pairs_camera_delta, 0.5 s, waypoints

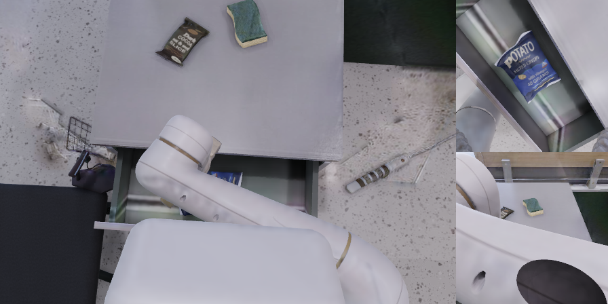R -79 46 861, -1 14 99, 62 -78 12, 158. Camera 917, 0 -21 -98

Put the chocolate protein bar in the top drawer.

position x=-22 y=-164 z=+37 rotation rx=+11.2 ry=+1.1 rz=+33.4 grip=+1
